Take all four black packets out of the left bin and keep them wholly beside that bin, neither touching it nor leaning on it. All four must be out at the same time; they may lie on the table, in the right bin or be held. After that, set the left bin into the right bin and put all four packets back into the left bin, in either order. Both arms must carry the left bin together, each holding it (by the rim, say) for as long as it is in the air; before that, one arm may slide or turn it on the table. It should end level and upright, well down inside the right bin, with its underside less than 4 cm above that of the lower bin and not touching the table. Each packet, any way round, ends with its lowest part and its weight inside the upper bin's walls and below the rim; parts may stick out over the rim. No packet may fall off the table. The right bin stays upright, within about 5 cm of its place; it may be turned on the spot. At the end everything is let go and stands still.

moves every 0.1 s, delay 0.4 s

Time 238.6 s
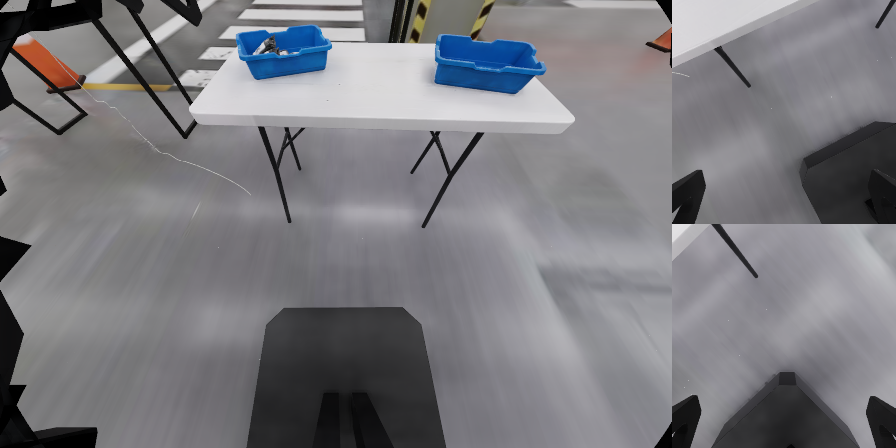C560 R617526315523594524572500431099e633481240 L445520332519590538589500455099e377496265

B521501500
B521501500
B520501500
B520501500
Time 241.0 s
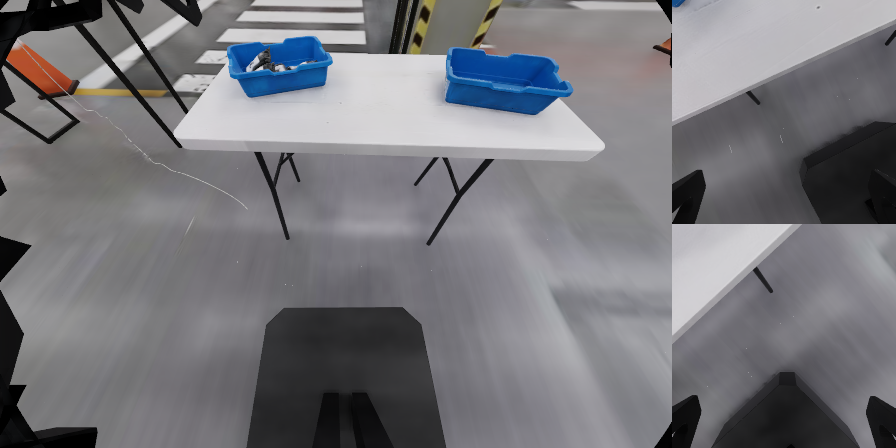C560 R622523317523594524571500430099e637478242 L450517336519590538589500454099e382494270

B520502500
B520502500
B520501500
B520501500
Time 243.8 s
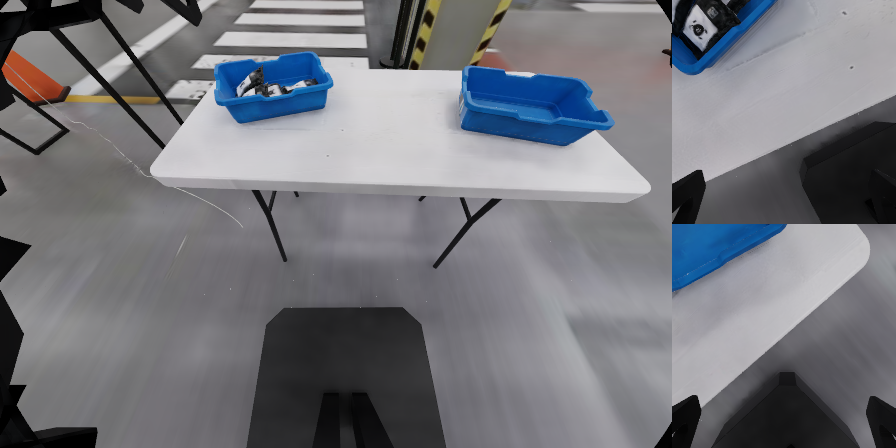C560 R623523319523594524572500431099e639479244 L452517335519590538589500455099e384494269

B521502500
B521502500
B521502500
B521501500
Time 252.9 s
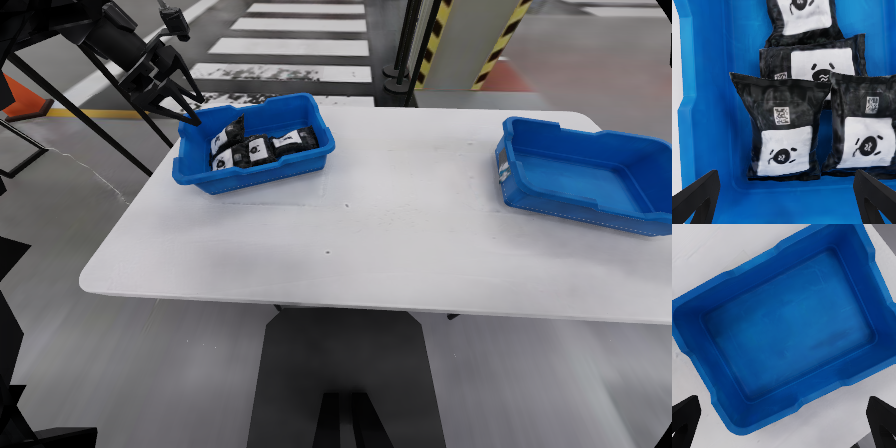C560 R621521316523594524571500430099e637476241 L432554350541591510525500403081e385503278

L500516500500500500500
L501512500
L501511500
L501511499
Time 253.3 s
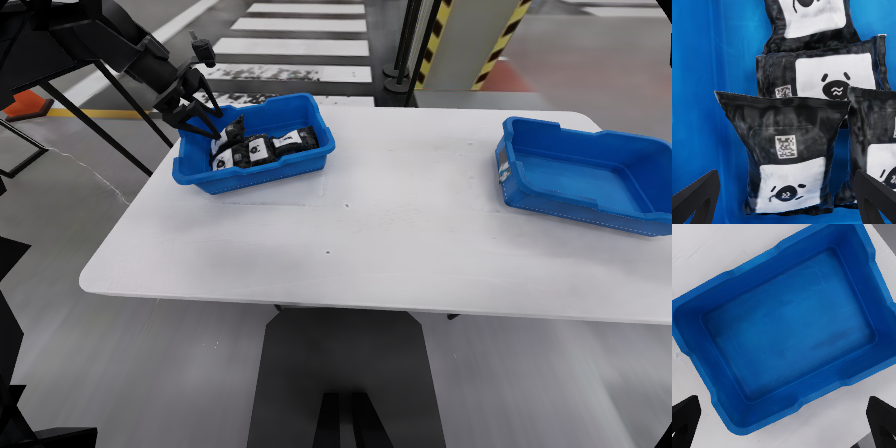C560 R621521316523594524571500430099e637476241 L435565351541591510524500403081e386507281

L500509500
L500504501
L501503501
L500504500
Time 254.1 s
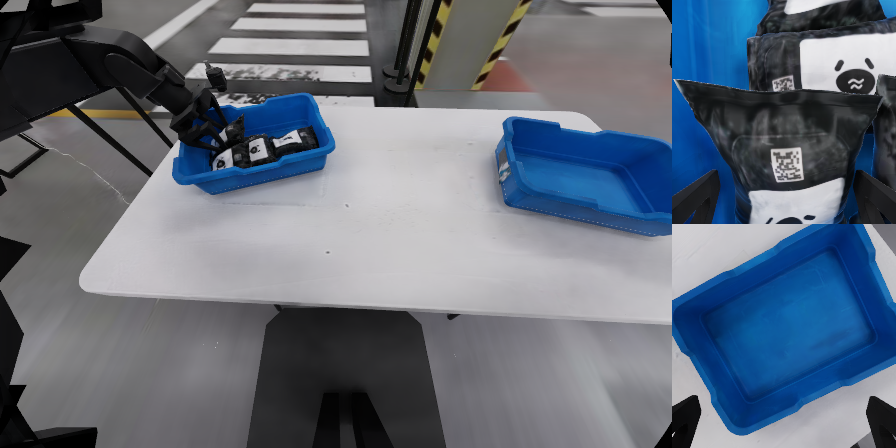C560 R621521316523594524571500430099e637476241 L435572351541591510524500403081e386512282

hold
hold
hold
hold
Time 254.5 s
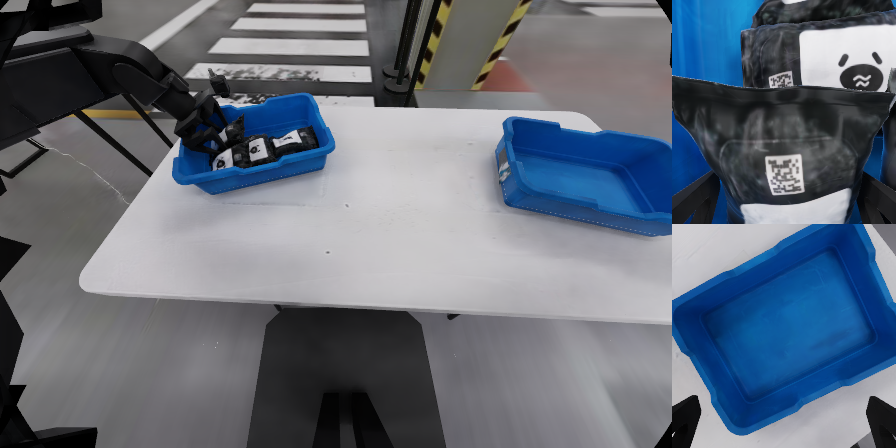C560 R621521316523594524571500430099e637476241 L435575351541591510524500403081e386513282

hold
L500499500500500500460
L500498500500500500460
L500499500500500500460
L500499500500500500460
L500499500500500500460
L500499500500500500460
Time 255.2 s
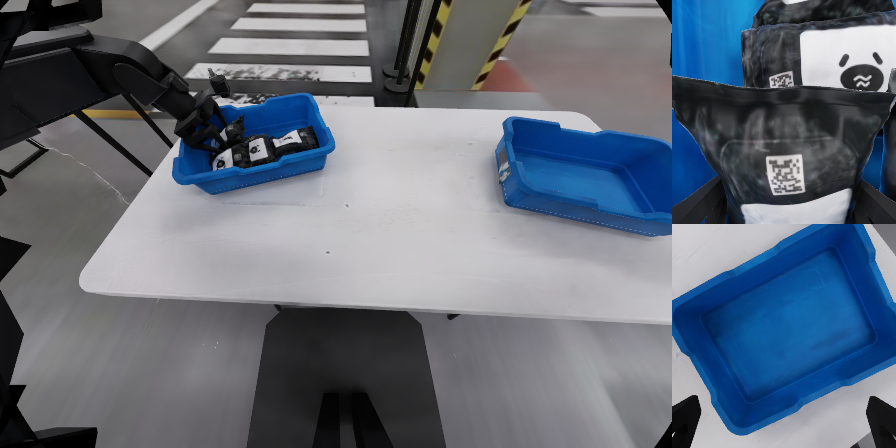C560 R621521316523594524571500430099e637476241 L435575351541591510524500403060e386513282

R498500501500496500500 L500485500
R495501501500492500500 L501472500
R493501501501490501500 L509462500501502502490
R492502501502488501500 L515461497501503504490
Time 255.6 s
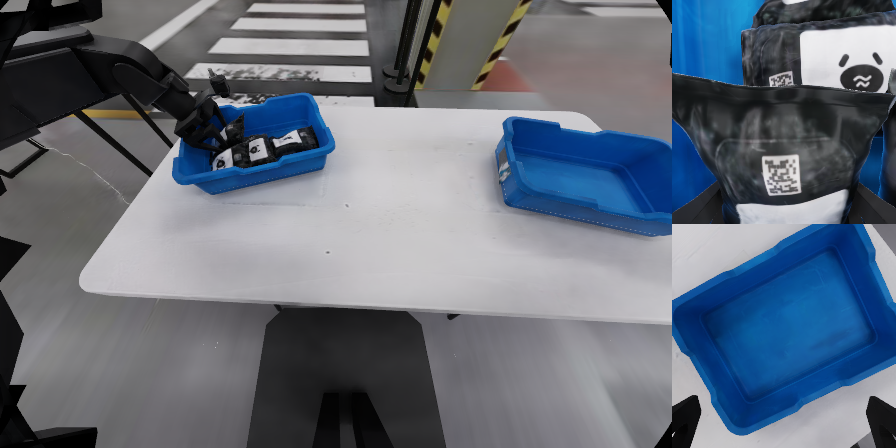C560 R621521316523594524571500430099e637477240 L435575351541591510524500403060e386512282

R493503500501490501500 L519473494500504503490
R491505499500489501500 L527482492500505503490
R490504501501486501500 L532486490499504504490
R489505500501484501500 L539485488500506504490
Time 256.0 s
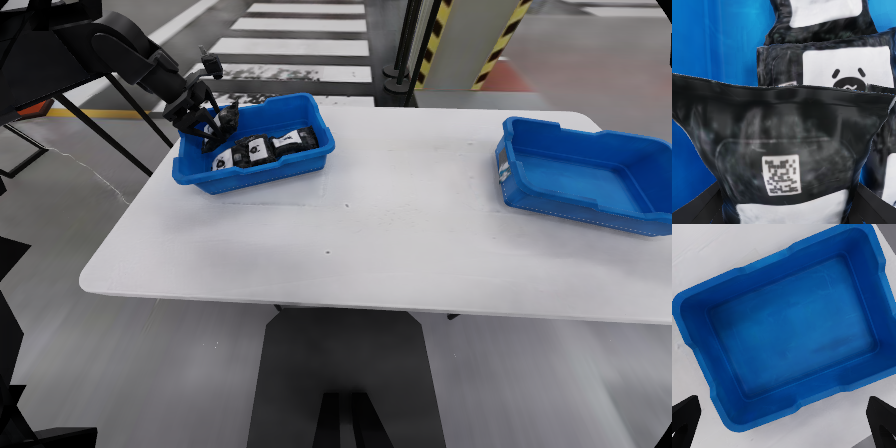C560 R620521317520594528580500440099e638479239 L436563352538592510525500403060e387508282

R490505500501485501500 L541486488500506503490
R489505500500485501500 L540490486499506503490
R490504501500485501500 L537492486499506504490
R490504501501485502500 L538493486499506504490
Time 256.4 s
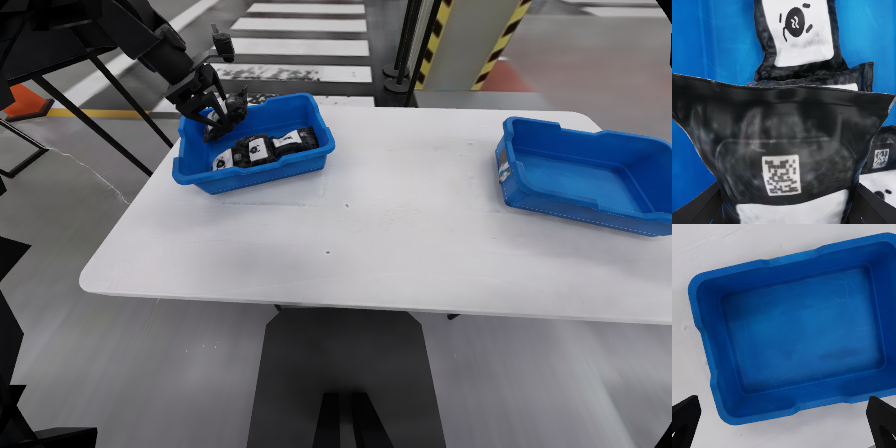C560 R617522318515594532590501457099e640483237 L446558350532594509523501403060e390503284

R491504501501485502500e507518496 L539493487500505504490
R492504501501486501500e506518497 L539495486499505504490
R492504502502486501500 L538496485499506504490
R492502502502486501500 L537497486499505504490
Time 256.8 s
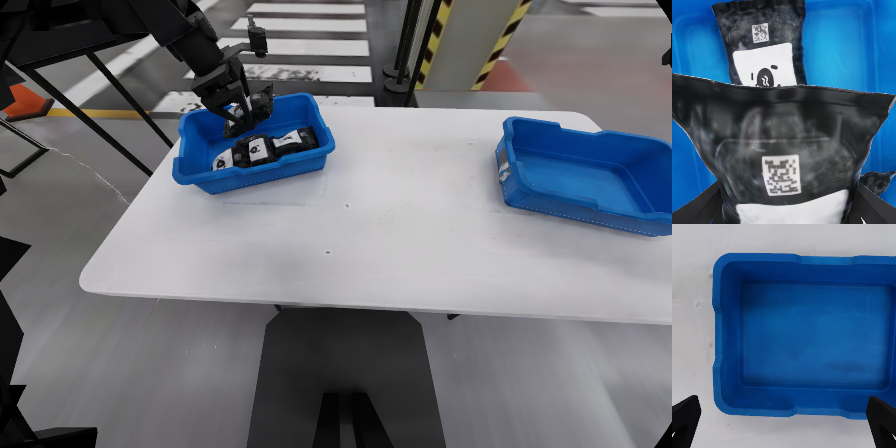C560 R612524319506594535598501479099e642487235 L460556347528596507520502402060e395500289

R493503501501487501500 L537497486499505505490e526480514
R494503502500487501500 L537497486499505505490e529477514
R494503502500486502500 L535495487500505505490
R495502503501487502500 L535498486499505504490
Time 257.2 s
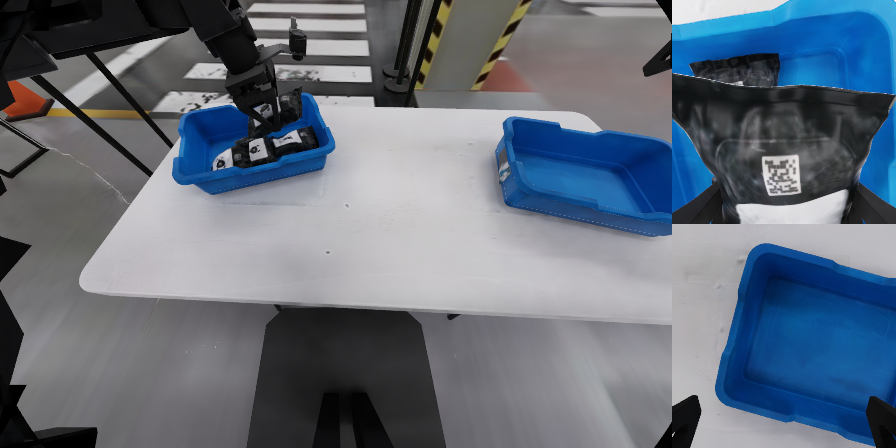C560 R608526319498593537600501503099e644492234 L474555344522597505517502401060e403497294

R495503503501487502500 L535499486499505504490
R494503502501487501500 L535499486499505505490e535481511
R495503502501487501500 L535498486499504505490e537478510
R494502503501486502500 L533498489500504506490
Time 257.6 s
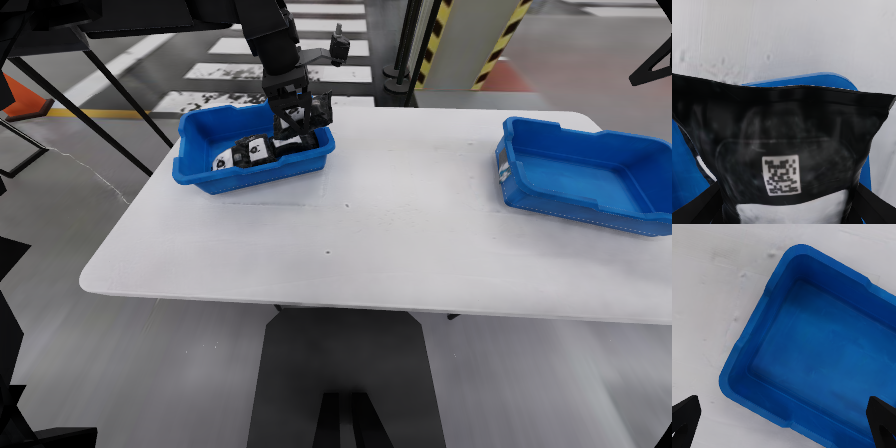C560 R604527320490593536597501525099e644493234 L488555340516599504513502401060e414491300

R494502503501487502500 L533501488499504505490
R494502504501487501500 L532504489499503505490
R493502504501486501500 L531505491498502504490e540488506
R493502504500487500500e499501510 L530508492498502504490e541488504
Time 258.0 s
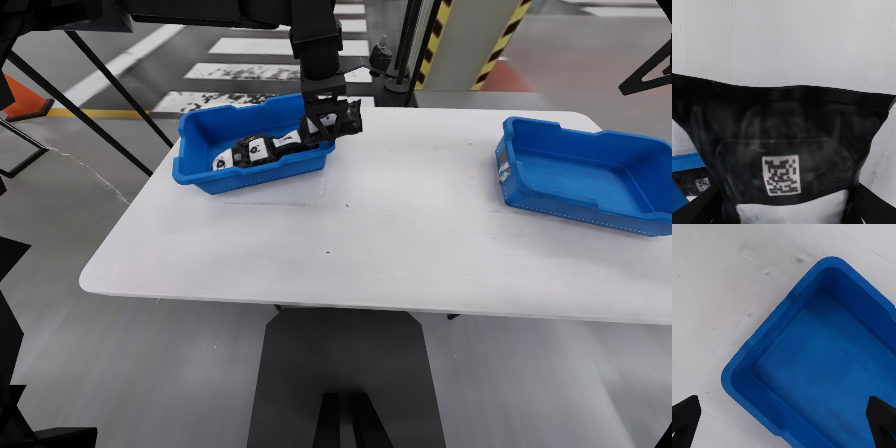C560 R600529321481592533588501547099e644494234 L502556336510599503508502400060e427487305

R492501504500486500500e498500512 L528508496501502506490
R491501505501485501500 L528512495500502505490
R492501505501487501500 L526517493499502505490
R492501505501487500500 L520524494498501505490e535505503
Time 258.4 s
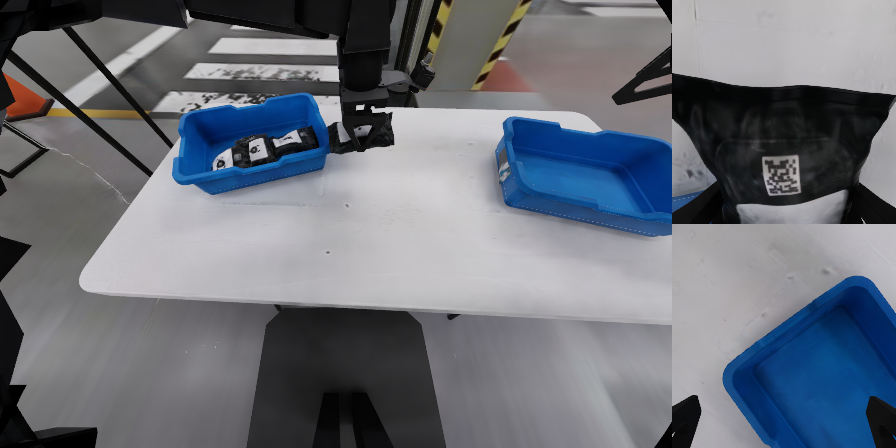C560 R598531321474592530577502564099e644494236 L515559332504600501504500400060e442486308

R492501504501488500500 L514527495498501504490e530507503
R494500505500492501500 L507520498499501504490
R495499504500493501500 L503516500
R496499503500493500500 L500516501500500502490
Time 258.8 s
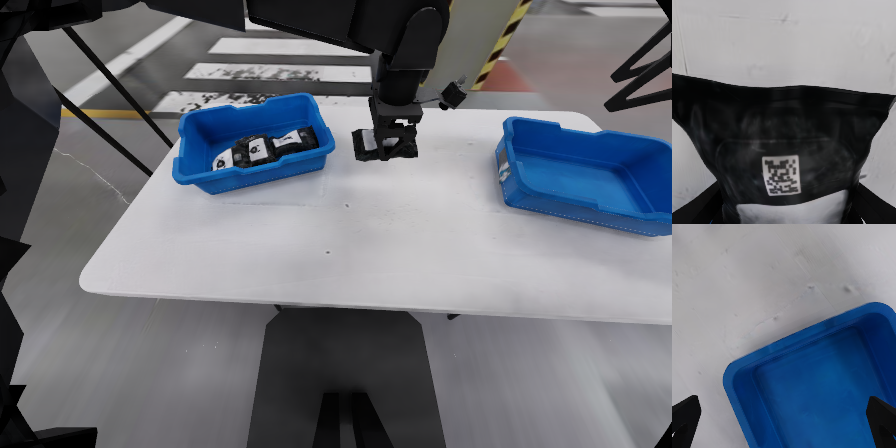C560 R594533322468591524561500579099e643494241 L526565330498600501501501400060e456486310

R496499503500494500500 L499515500
R496499503501496500500 L500513499499501502490
R497499502 L499508500
R497499501500497501500 L499507500
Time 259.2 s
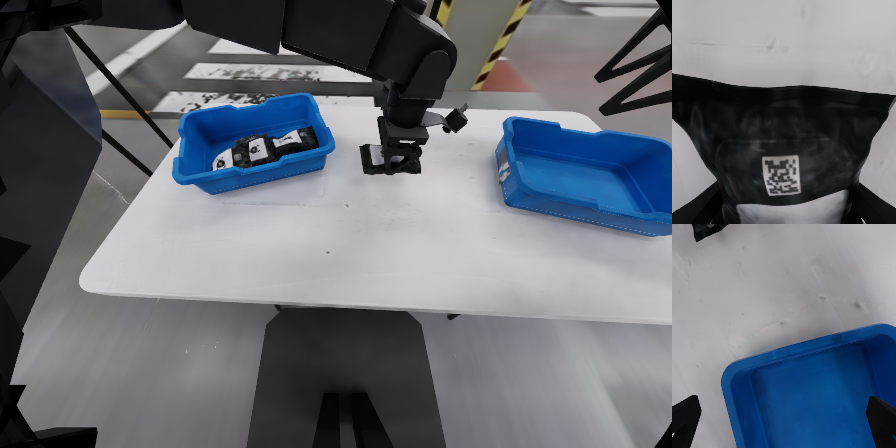C560 R593533322465591520551500586099e642492244 L528572329495600501500501400060e463488311

R496499502500496500500 L498508500
R497499503500497500500 L499509499
R496498502500496500500 L499510499
R497499502500497501500 L499508499
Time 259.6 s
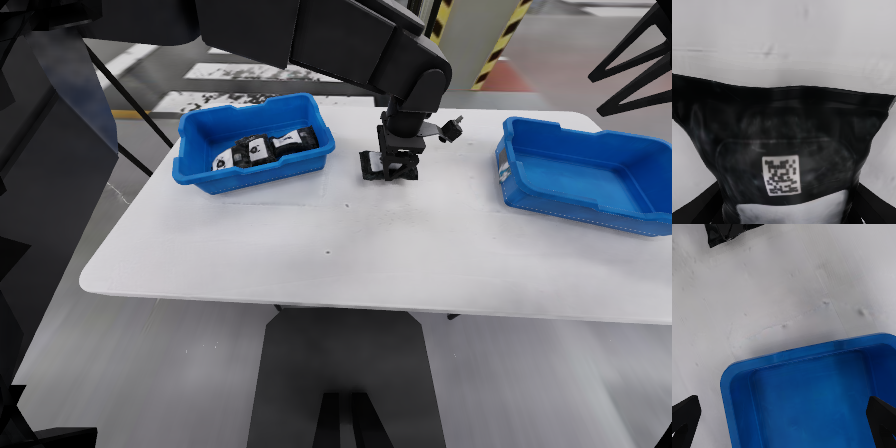C560 R592534322463591519546500589099e642492245 L529575329494600500499500400060e464491311

R497498503 L498505499e498507502
R498498502 L499503500e498506502
R498497501 L500501498
R498498501 L498499501
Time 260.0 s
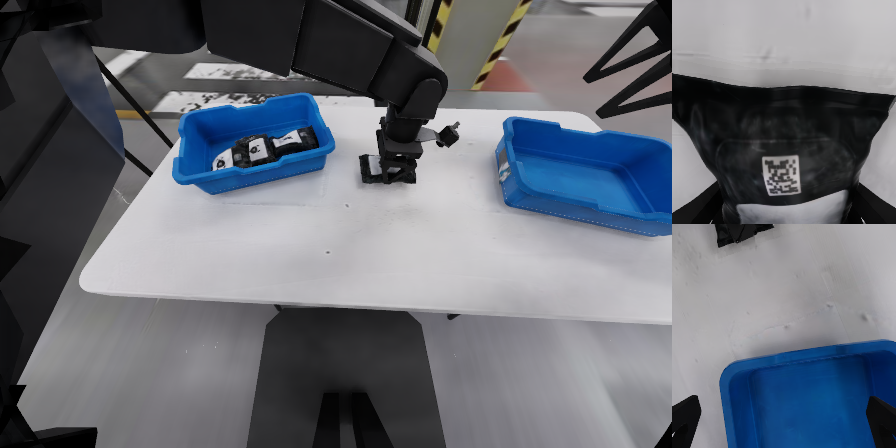C560 R591534323463591517542500591099e641492246 L529578329494600500499500400060e465493312

R498498501 L498498501
R498498501 L498498501
R498498501 L499498501
hold
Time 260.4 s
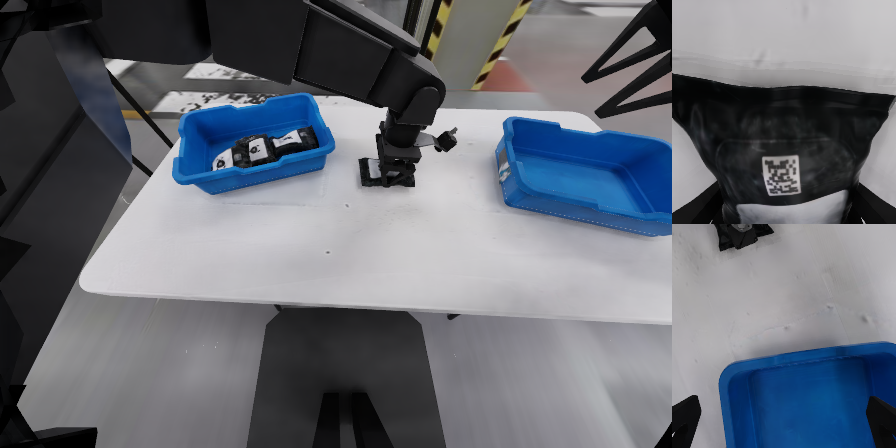C560 R591534323462591517542500591099e641492247 L529579329493600500498500400060e465494312

hold
hold
hold
hold
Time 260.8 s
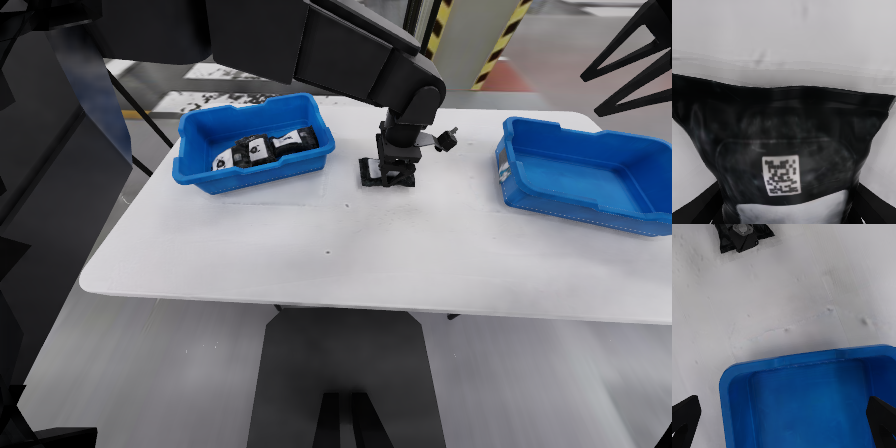C560 R591534323462591517542500591099e641491247 L529579329493600500498500400060e465494312

hold
R500499500500500500493 L499499500500499500521
R500499500500500500493 L499499500500499500521
L499499500500500500519
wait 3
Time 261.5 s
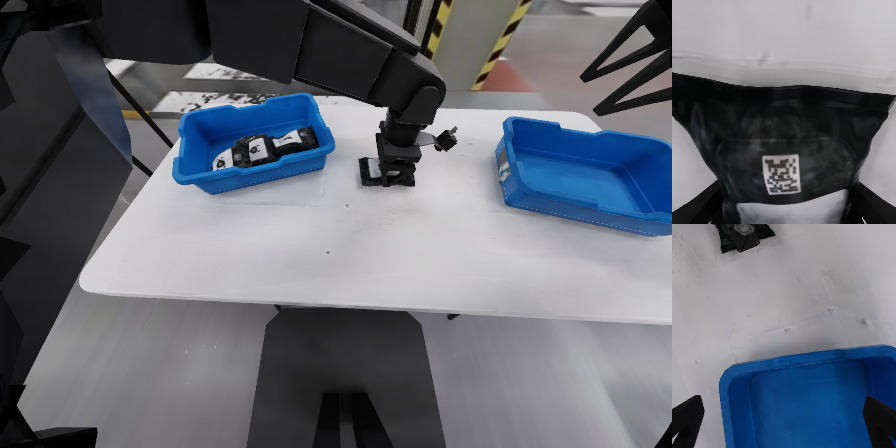C560 R591534323462591517542500591092e641491247 L529579329493600500499500400077e464494312

hold
R492499502501499500500 L500488499
R484499504501497500500 L500477499
R475500505501495498500 L499466501501499498500
R470500506501495498500 L496460500501499497500
R475500503500495499500 L495469498
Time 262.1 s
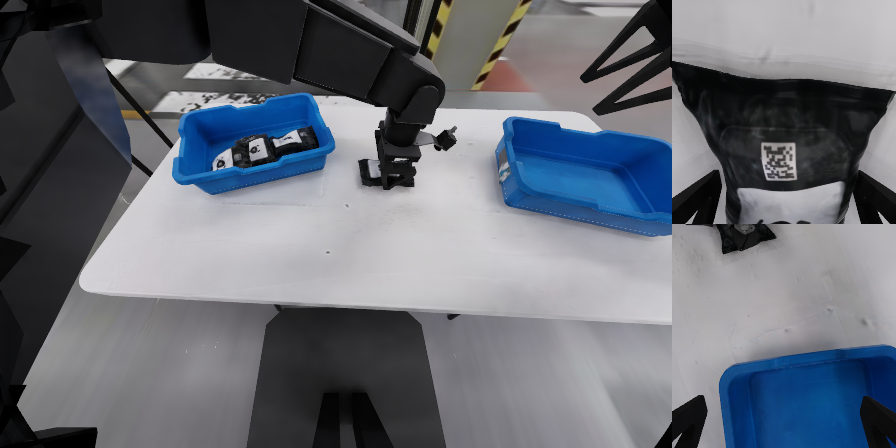C560 R590533324461590518542501591092e641491249 L528579329493600500500500400079e463493312

R475501504500494499500 L488475498501499496500
R470501506501494499500 L482477495500499495500e476476490
R465501508501494498500 L474478497500498495500e470475489
R463500506501493499500 L472482500503498498500
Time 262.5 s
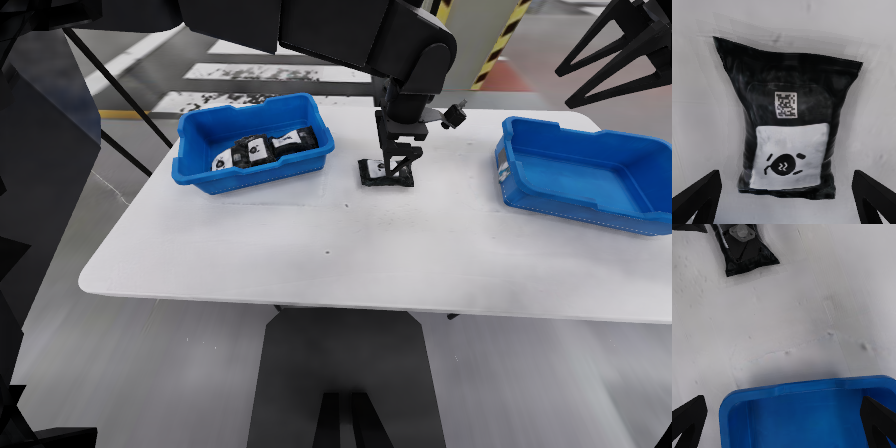C560 R580533327460590516537499593092e638488255 L527566330495600501502501400079e458486310

R464501506501493499500 L472492495501499497500
R465501507501494499500 L473495494500499497500
R465501507501493499500 L471495496500499497500
R466500508502493499500 L472493497501499497500
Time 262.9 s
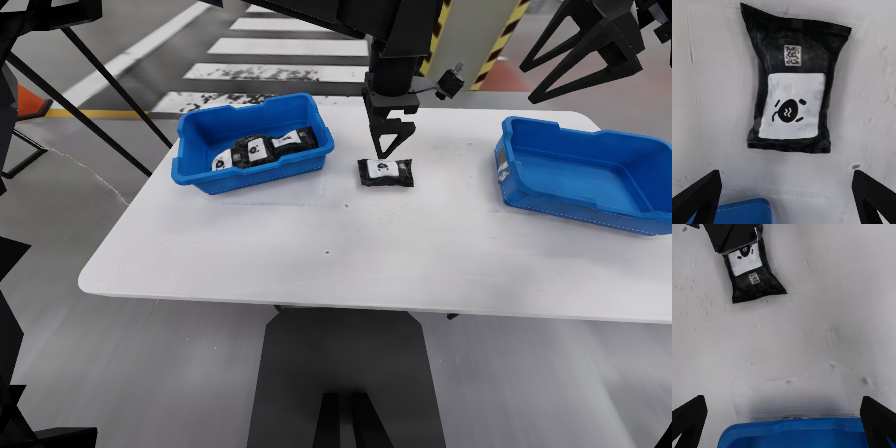C560 R567533331459590515531498595092e632485263 L519557331503600502506502400079e448480307

R467500509502495499500e482500525 L471495497501498497500
R468499510501495499500e482502525 L472497497501499497500
R467500510501494499500 L471498497501499497500
R467499511502495499500 L471498497501498497500
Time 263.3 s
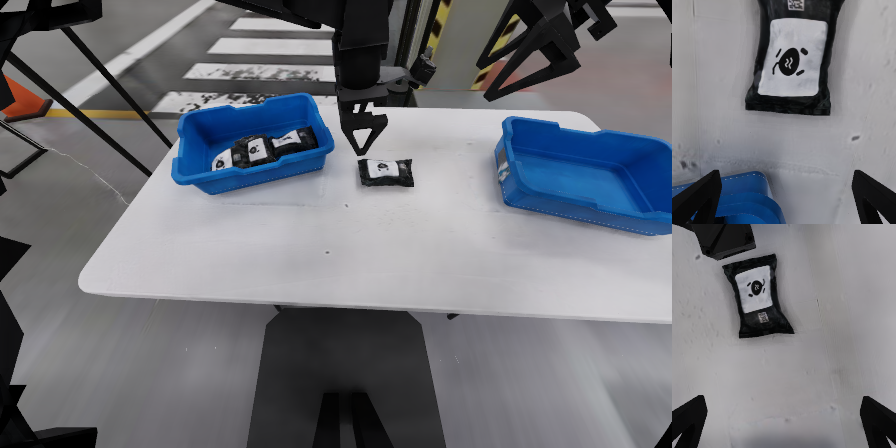C560 R552534334458590512521497598092e625483273 L508555330509600502509501400079e435478303

R467498511502495500500 L471498497501499497500e465508488
R468499511502495500500 L472499497501499497500e466510487
R468500512502495499500 L475499496500498495500
R467499511501495499500 L474503494500499496500
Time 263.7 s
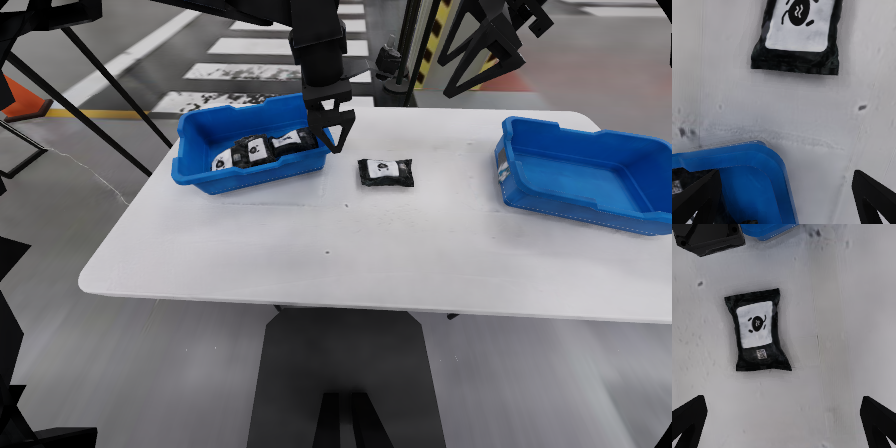C560 R538534337457590510514496599092e617482283 L497554330515599503513501401079e422479299

R466499512501495500500e473504522 L474502495500499496500
R467499512502495500500e474507521 L473502496500498496500
R467500512502495500500 L473503497500498496500
R467499511502495499500 L473503496500498496500
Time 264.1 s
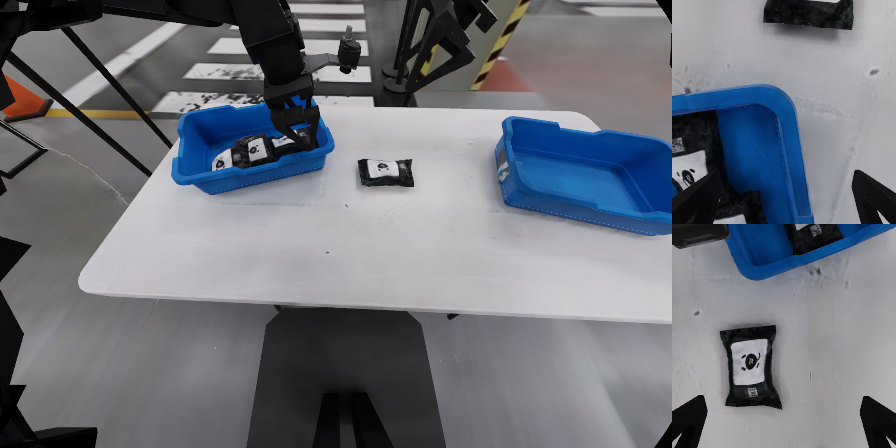C560 R525534341456590508507494600092e606482292 L485553330520598506516503401079e409482293

R467499512502496499500 L473503497500498497500
R468501512501496500500 L473503496500498497500e475515482
R468504513501496500500 L473503497500498496500e476516481
R468505514502496500500 L474503496499498495500
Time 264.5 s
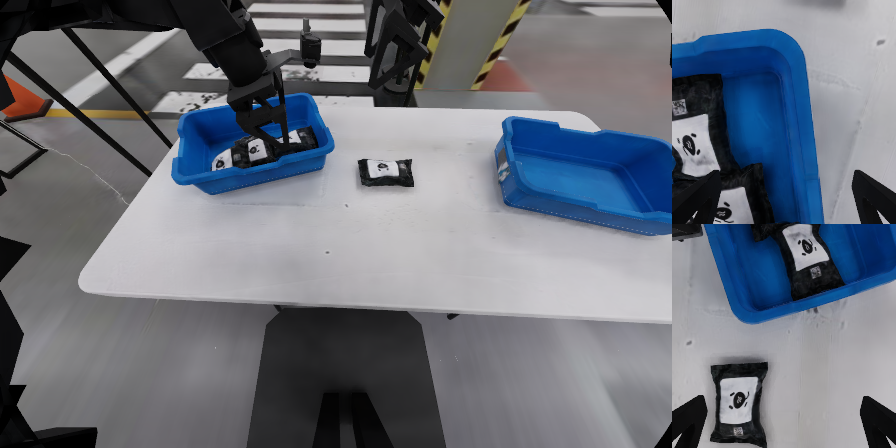C560 R510534345455589506499492600092e594483300 L474552330526596508519503402079e398485286

R468506513502495500500e468513514 L474500499501498496500
R469508513502496500500e468515513 L474500501501498496500
R469512512501497501500 L471500502500496496500
R472514512501496500500 L470501503501495496500
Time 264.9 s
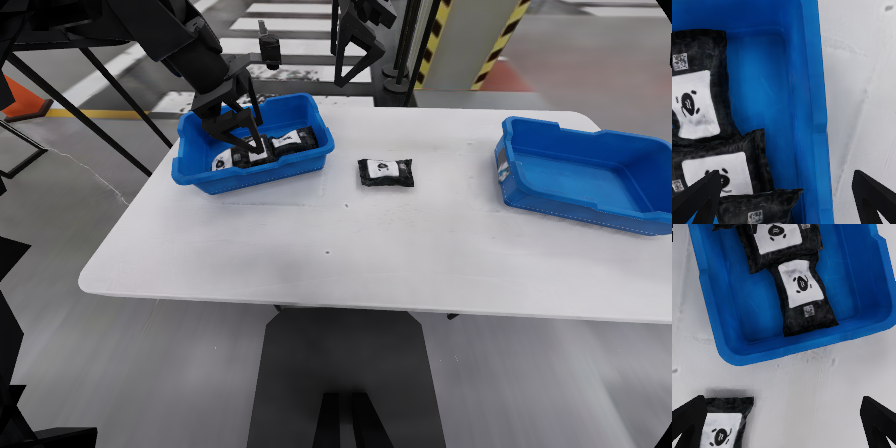C560 R497536349455589504491491599092e581485306 L463554328531595508522501402079e389490278

R476517511501496500500 L471501503501496496500
R481520511501497499500 L475501502500497496500
R489516507 L482501503500497498500
R494513506501499500500 L485501503500498499500
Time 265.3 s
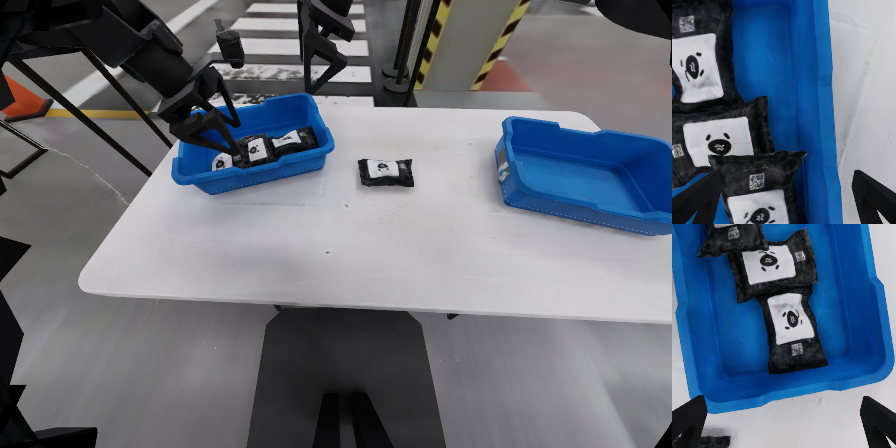C560 R484540352454589502483489598092e568490310 L453553328537592510524501403079e382492270

R498513505 L487501502500499499500e494508493
R498513504501499499500 L486501503501497498500e494508492
R497511502 L488502502
R497505501e497507502 L492501501
